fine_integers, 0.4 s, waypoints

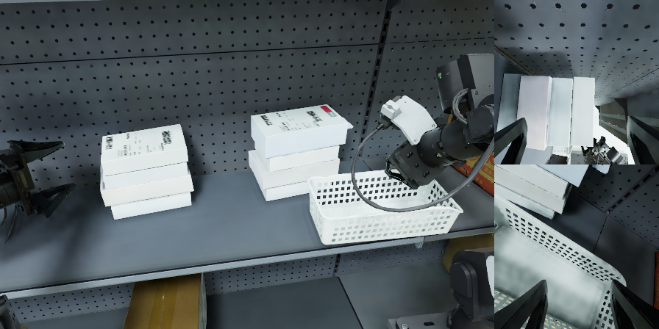R 250 -297 150, 71 6 -70, 43 -82 37, 58. L 353 322 117, 67 -74 -5, 6 -1 100, 90. Camera -251 40 503, 83 -10 -56, -12 -99 0
24990,-29682,14959,26142,8475,11181,5787,35296,32189,11674,15249,6244,5405,8967

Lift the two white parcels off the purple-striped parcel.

25213,-25040,15216,23889,9499,12116,6287,35275,32172,11670,15249,6228,5391,8894
